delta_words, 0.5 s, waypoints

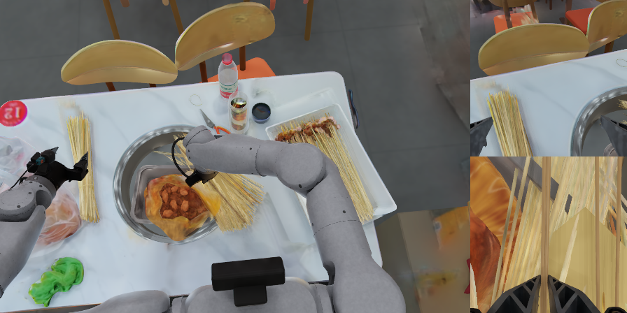R -101 1253 396, -2 100 -2, 77 3 64, 4. L -454 1052 406, 12 58 81, 99 2 -16, 83. Camera 1285, -1 94 35, 100 1 0

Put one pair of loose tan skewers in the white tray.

R right 4 up 60 away 3 tipaway 0 close 4 L right 0
